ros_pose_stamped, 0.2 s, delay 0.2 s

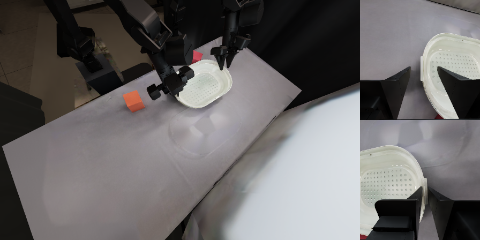R 399 -34 55, 39 17 -91, -13 -96 -23, 9. L 414 274 70, 56 -21 -80, -6 -98 21, 57. Camera 584 -209 441, -20 29 -94, 62 78 11
right_pose: {position: {x: 0.3992, y: -0.0336, z: 0.0552}, orientation: {x: -0.973, y: 0.085, z: -0.189, w: 0.103}}
right_gripper: {position: 0.0087}
left_pose: {position: {x: 0.4138, y: 0.2738, z: 0.0697}, orientation: {x: 0.948, y: 0.004, z: 0.297, w: 0.111}}
left_gripper: {position: 0.0568}

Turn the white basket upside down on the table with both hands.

right_pose: {position: {x: 0.3981, y: -0.0350, z: 0.0503}, orientation: {x: -0.974, y: 0.086, z: -0.185, w: 0.098}}
right_gripper: {position: 0.0000}
left_pose: {position: {x: 0.4185, y: 0.2720, z: 0.0627}, orientation: {x: 0.949, y: 0.006, z: 0.295, w: 0.114}}
left_gripper: {position: 0.0517}
